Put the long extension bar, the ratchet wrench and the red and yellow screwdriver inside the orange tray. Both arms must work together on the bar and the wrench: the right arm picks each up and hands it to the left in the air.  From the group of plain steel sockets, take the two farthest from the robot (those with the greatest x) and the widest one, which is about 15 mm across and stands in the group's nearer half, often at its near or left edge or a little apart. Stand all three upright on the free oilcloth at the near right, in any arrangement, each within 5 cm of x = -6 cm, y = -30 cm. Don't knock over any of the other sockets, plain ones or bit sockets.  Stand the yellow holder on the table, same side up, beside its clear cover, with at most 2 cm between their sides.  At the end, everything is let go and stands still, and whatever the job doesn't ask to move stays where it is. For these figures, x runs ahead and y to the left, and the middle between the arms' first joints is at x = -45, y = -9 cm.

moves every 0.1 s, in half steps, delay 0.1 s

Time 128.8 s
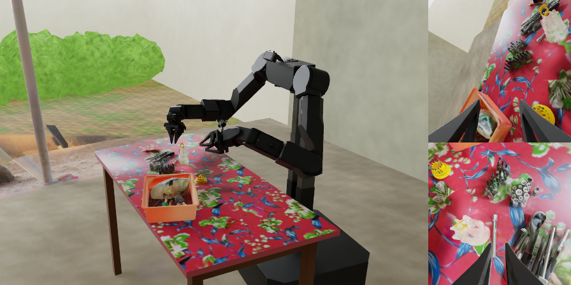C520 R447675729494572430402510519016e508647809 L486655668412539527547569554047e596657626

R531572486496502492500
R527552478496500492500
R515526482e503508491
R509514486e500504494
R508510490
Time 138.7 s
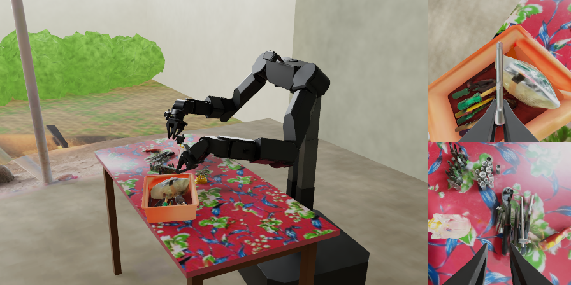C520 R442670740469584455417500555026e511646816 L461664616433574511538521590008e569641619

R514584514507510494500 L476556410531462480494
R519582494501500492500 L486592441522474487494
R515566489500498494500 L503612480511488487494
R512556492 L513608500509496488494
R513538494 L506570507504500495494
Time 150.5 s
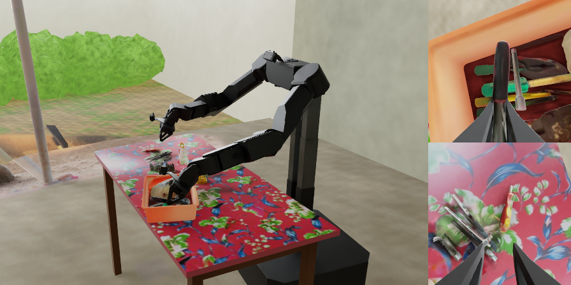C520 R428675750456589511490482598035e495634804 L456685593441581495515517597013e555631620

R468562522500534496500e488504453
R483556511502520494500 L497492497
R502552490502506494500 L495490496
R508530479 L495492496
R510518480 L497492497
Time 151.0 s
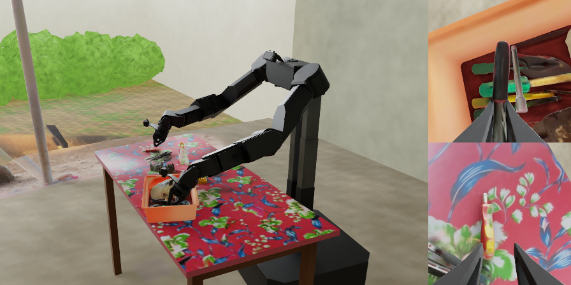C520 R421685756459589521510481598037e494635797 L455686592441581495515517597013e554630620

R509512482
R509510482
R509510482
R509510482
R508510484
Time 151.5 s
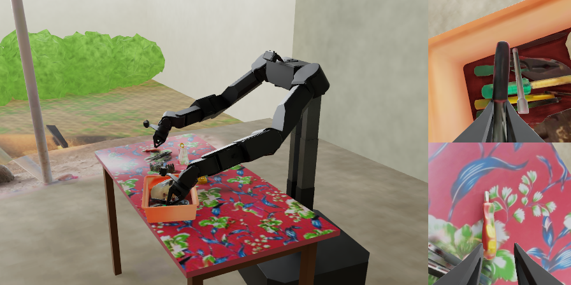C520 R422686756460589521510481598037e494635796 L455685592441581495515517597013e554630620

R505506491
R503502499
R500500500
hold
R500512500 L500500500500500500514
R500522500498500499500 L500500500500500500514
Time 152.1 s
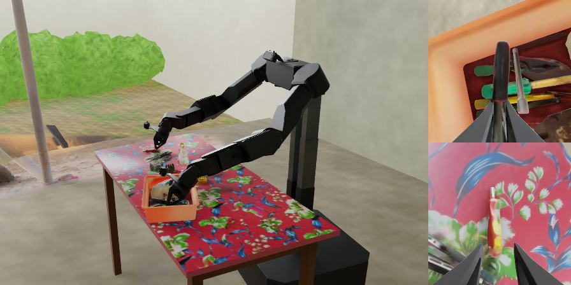C520 R422687754460589520509482598037e494636795 L455685592441581495515517597013e554630620

R503528499 L500500500500500500512
R503524499
R499518497 L500484500
R499516497 L500468500
R500510500 L496450500
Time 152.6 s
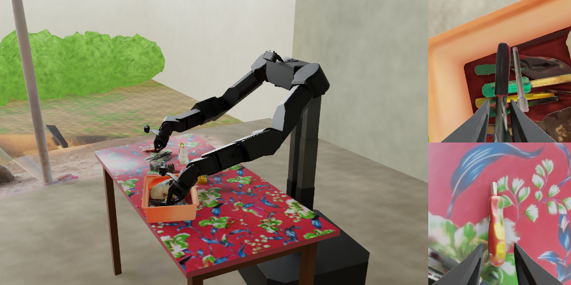C520 R422692754460590520509482598037e495638794 L455684593442582494516518597025e554630620

L502446494
L506440489
L503432491
L501440492
L499452491
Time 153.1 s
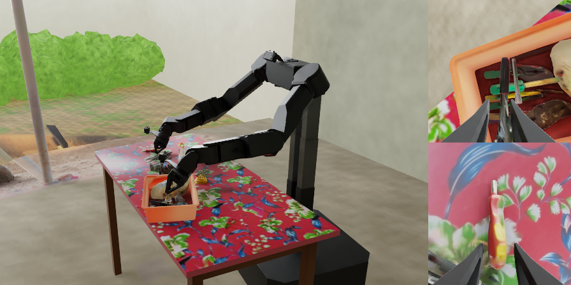C520 R422693754461590520509482598037e495638794 L455671593442582494516518597025e556631620

L501472492
L503488491
L503492491
L503496491
L503494491
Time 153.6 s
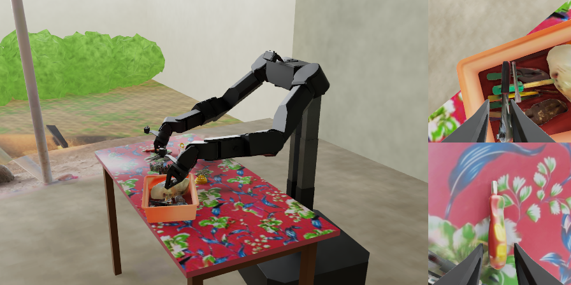C520 R422693754461590520509482598037e495638794 L455667593442581494516518597025e556631619

L503496491
L503498493
hold
hold
hold
R500500500500500500463
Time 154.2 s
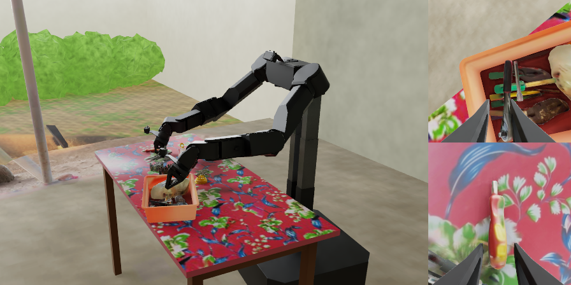C520 R422693754461590520509483598037e495638794 L455667592442581494515518597025e557631619

R501500498500500500463
R500500500500500500476
R501500498500500500479
R501500498500500500479
R501500498500500500479
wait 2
R499476502
R500452504
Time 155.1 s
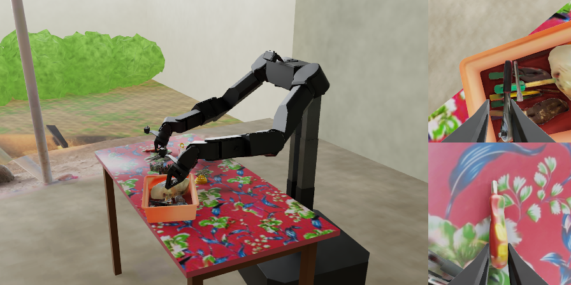C520 R423693754461590520510483598021e495638794 L455666592442581494515518597025e557631619

R495424507
R485404518501498509490
R493404502502478511490
R514418475501456509490
R535438453502446507490e492460550
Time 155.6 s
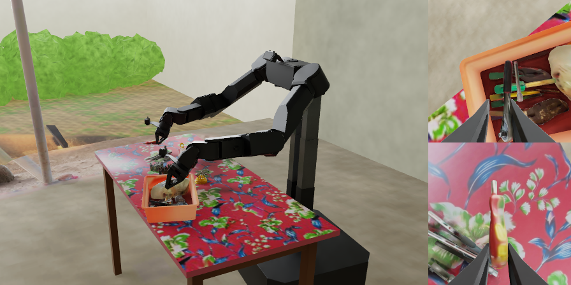C520 R425679751461591514500484599021e493633799 L455666592441581494515518597025e557631619

R540446451500444504490e490458543
R536448454504444508490
R539452453500446506490
R542460450500446506490 L506496524496510505500
R543464452502446507490 L513492545493518508500
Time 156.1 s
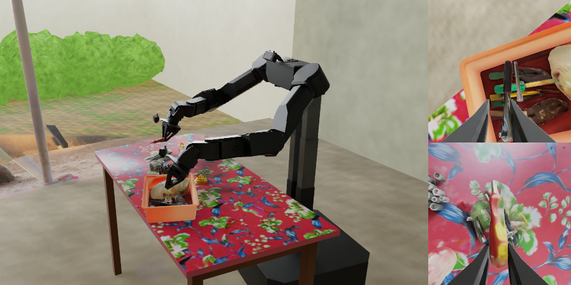C520 R438670733459591491449485585021e492627806 L455665593440580495517518597025e559633619

R543464454502446505490e487458519 L524488579487530517500
R542462456500448504490e484454515 L532494602484538520500
R540460457502448507490 L536484627478548526506
R542466456500448506490 L537470642474552531506
R543470454500448504490 L540468651471556532506
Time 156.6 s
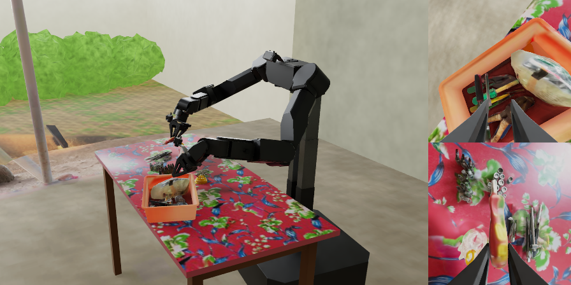C520 R449665719466590473417485554021e489622806 L461662614428569506539533586028e569643621

R542470451502448505490 L544478657472558530500
R541468447500448504490 L544482655472556528500
R547470438499446502490 L546480656472556528500
R545472436499448502490 L547480659472558528505
R541474441501450503490 L548482657473556526505
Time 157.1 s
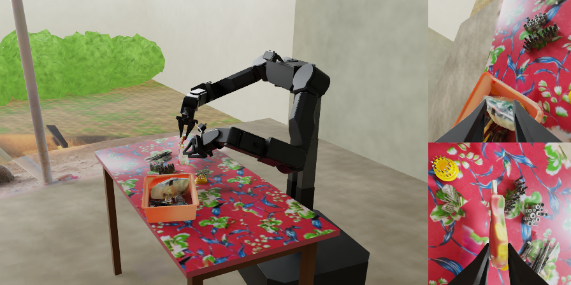C520 R463659705482590460402484508021e486616802 L470654650420551530559562551032e579649622

R532478450500458504490 L544488640476550523505
R525482456501464503490 L540492628482544521500
R517488472502476501490 L517508598487530512500
R507490481501486503490 L494518579491520507500
R500494494501492503490 L478522558497510503500
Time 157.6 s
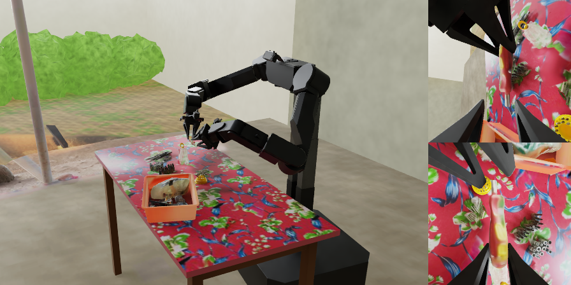C520 R471655693495590456404483476021e482612792 L476652677425544549559579519037e578649622

R496496500 L472520545
R495496502 L483520522
R495496502 L495516513
R495496502 L498510510
R495496502 L498508510
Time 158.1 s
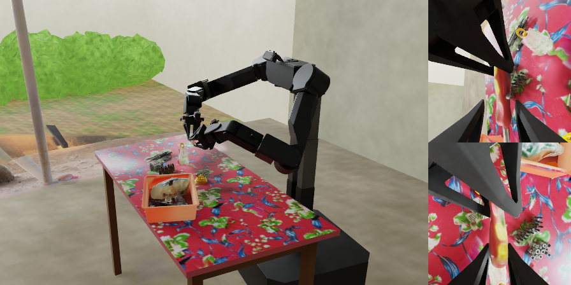C520 R472655693496590456405483474021e482611791 L473654682426543551558579518037e574649625

R497496503 L498508510
L498508510
L500506511
L499502508
hold
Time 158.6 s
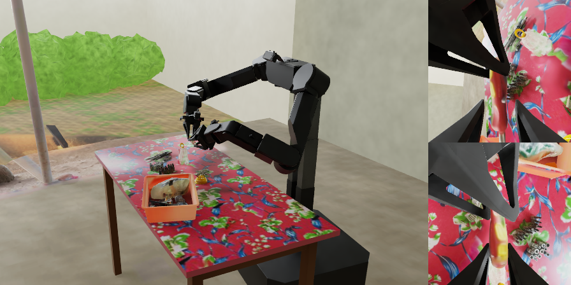C520 R471654693495590456405482474021e481610791 L473655683426544551559579517037e573650625

hold
hold
hold
L500500500500500500464
L500500500500500500464
L500500500498500499477
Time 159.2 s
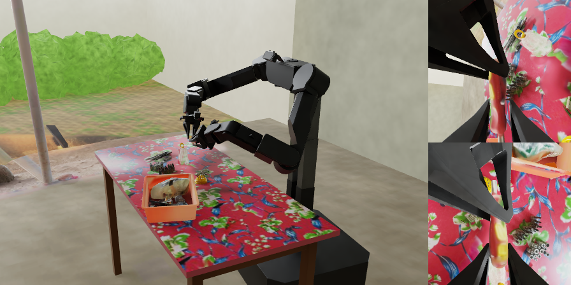C520 R471654693495590456405482474021e481610791 L473655684426543551558579517020e573650625

L502502501498502499485
L502500501500502500485
L502502501500500500485
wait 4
R500500500500500500517
R497500501500502500517
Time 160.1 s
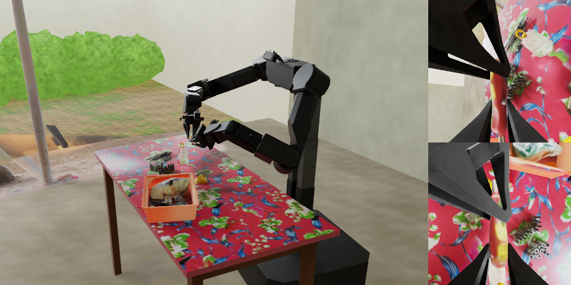C520 R471654693495590456405482474021e481610791 L472655684426543551558580517016e573650625

R498500499500502500515
R500500500
hold
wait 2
R495484509498504499500 L503498475
R489468519498508499500 L507500452503496499490
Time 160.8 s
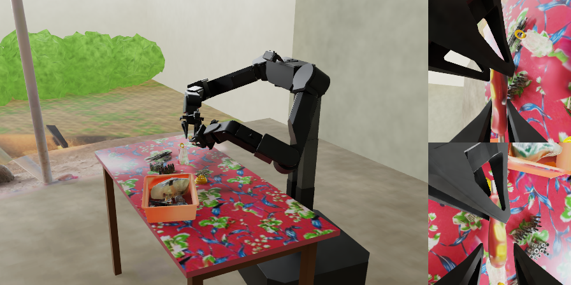C520 R471654693495590456405483475036e482610792 L473655684427543552558580517016e574649625

R462484516499522497500 L497502416508482490490
R435502501497538497500 L484500400517472483490
R423530490498546493495 L468502390525460477490
R416546486497550490495 L464506384529454473490
R421554477498550489494 L459504382531450473490
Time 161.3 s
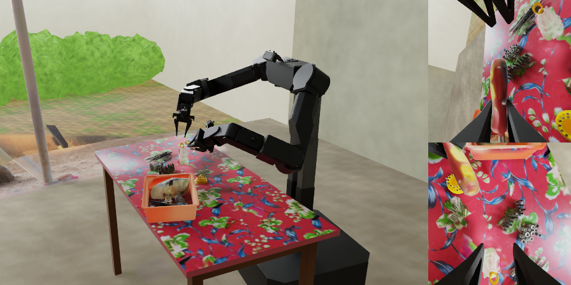C520 R457654696485590458401485503033e482610793 L470655665423548542563568537016e576649623

R424552474498550489500 L456502390535452475490
R422548475495550490495 L454498389535452475490
R420550479495550490500 L452492384535450475490
R420554481498550489495 L453492386535450475490
R420554479498550489500 L456498390535452475490
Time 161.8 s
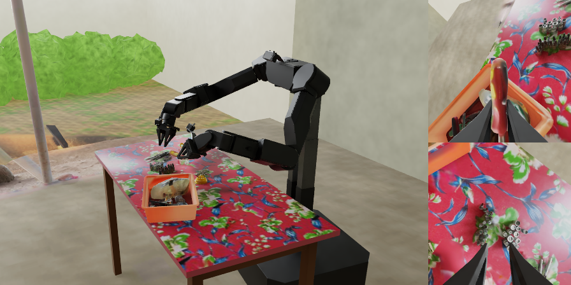C520 R436665694474590464412493547025e482616782 L461656637422559523551538577016e571649625

R425550478500548489500 L457502392535454475490
R430546482499546491500 L457504392536454473490
R447542487498536493500e510506423 L463540409532460478490
R468546494500526494500 L467576428528466483490
R496558499498514493500 L486616463516482485490
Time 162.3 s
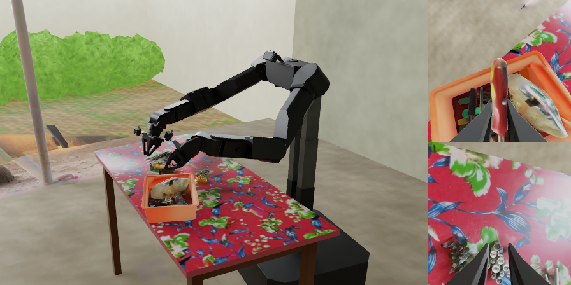C520 R418676692467591474436499577023e484618765 L451660610429569510519506598016e559641625

R516562502500506496500 L499630491511494489490
R525556501 L504608506505500493490
R527550497 L505588510503500493490
R513524494 L503562510
R508508490 L500546511
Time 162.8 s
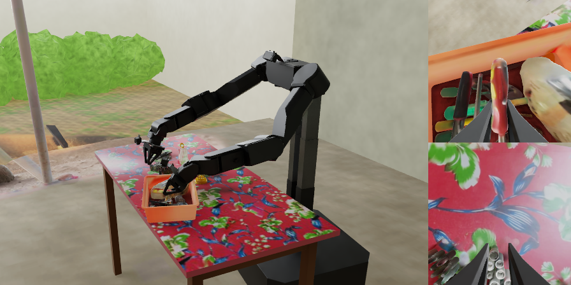C520 R420686694468591475438500579023e486622762 L451682607431572510515501599016e557639625

R505502491 L495520507
R505502491 L493504506
R506502489 L492494505
R506502489 L492494505
R506502489 L493494506
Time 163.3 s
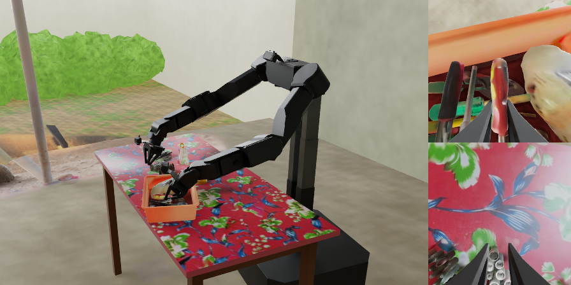C520 R420686694467591475438500579023e486622762 L451687608432573511515500599016e556638625

R506502489 L493494506
R505502491 L493496506
R505502493 L495498502
hold
hold
L502504501
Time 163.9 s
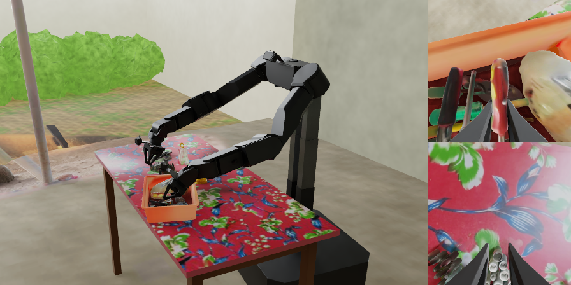C520 R420686693468591474438500578023e486622762 L450686609432572511516500599016e555638626

L504504501
L502504501
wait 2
R503506503500500500495 L502504501500500500514
R504514506502500501495 L502502501500500500513
R507516505 L500500500500500500512
R504514506
R502512505 L500482500
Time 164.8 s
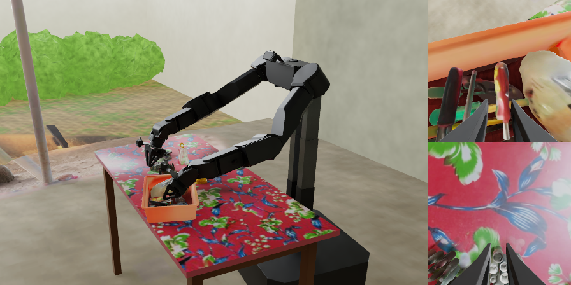C520 R421689694468591475438500578018e486623762 L450686609432572511516500599027e555638626

R504514506 L502468501
R502510505 L496442500
R500506504 L495434496502498507500
R499500504 L496424494502498507500
R499500504 L500420494
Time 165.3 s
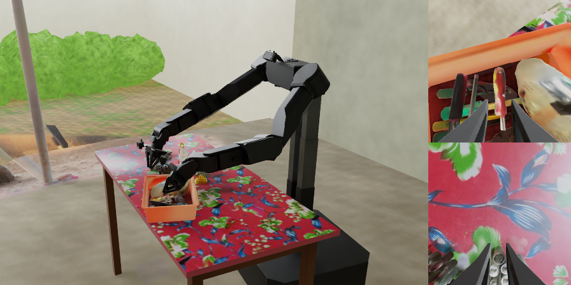C520 R422691694468591475438500579018e487624762 L450678609434574511517500599028e556639626

L498428493502500507500
R499500504 L498442493502500507500
R497498503 L502466490
R497498503 L500478489
R497498503 L502486490
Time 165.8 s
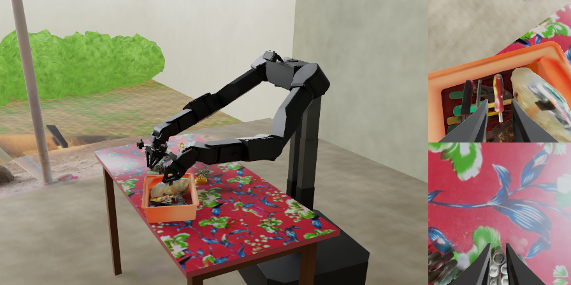C520 R422691694468591475438500579018e487624762 L450668610433573511517500599028e556639626

R497498503 L502488490
R497498503 L502488490
R497498503 L502488490
R499500504 L502490490
L503492491
L502496494
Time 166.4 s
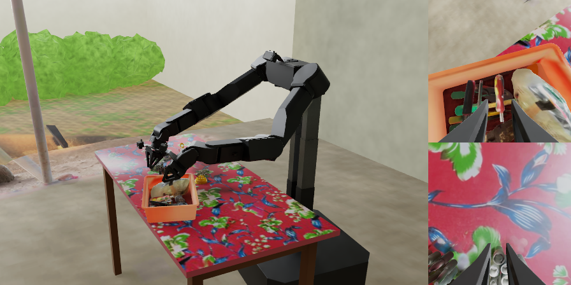C520 R422691694468591475438500579018e487624762 L451667609432573512516500599028e557639626

hold
hold
hold
R499500502500500500482
R499500502500500500482
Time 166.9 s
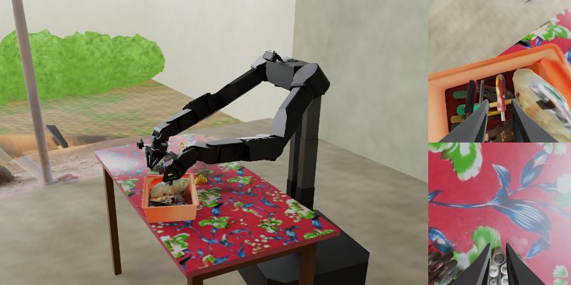C520 R422691694468591475438500579015e487624762 L451666609432572511516500599028e557639625

R499500502500500500488
R497500501500500500488
R497500503500500500488
R496494499
R494490498499500502490
R491480497
R488470493
R482456491
